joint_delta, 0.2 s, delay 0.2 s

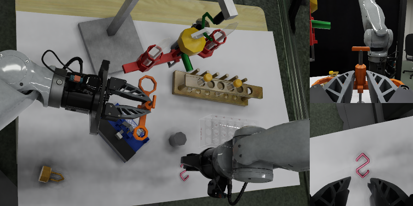R joints 3 -42 -71 -118 -34 8 30, 198 -257 50, 0 0 -100, 20 98 0, 32. L joints 43 -57 0 -66 -66 -38 -64, 312 -65 232, -24 -97 8, -97 24 0, 16. Camera 149 203 924, 22 -38 -90, -10 -93 37

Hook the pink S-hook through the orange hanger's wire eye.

R484495504510497509494506 L500500500500500500500484
